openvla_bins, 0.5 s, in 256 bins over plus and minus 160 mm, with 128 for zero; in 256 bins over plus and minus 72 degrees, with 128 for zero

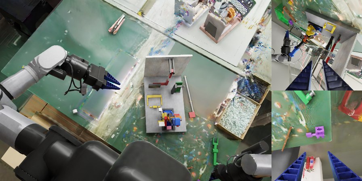R 345 404 934, -23 52 82, 73 65 -20, 55. L -77 -19 944, 81 41 42, -2 -69 72, 27. Camera 1130, 0 -28 -96

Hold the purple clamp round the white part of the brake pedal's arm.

138 136 155 135 131 118 138 128 128 128 128 128 128 69
